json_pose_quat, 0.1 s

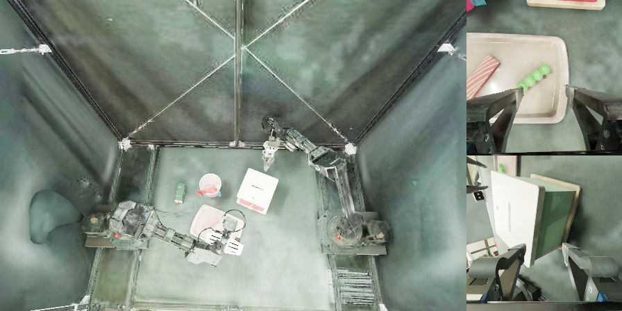R 272 -137 116, -71 10 -69, 68 -11 -72, 49. L -37 26 70, 46 -20 -86, -34 -94 3, 51. Camera -221 -1 1237, 44 1 -90, 3 -100 0
{"right": {"position": [0.272, -0.137, 0.116], "rotation": [0.295, -0.698, -0.599, 0.258], "gripper": 0.049}, "left": {"position": [-0.037, 0.026, 0.070], "rotation": [0.060, 0.952, -0.162, 0.253], "gripper": 0.051}}

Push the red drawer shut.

{"right": {"position": [0.284, -0.144, 0.118], "rotation": [0.293, -0.709, -0.592, 0.248], "gripper": 0.051}, "left": {"position": [-0.077, 0.049, 0.061], "rotation": [0.052, 0.959, -0.181, 0.212]}}
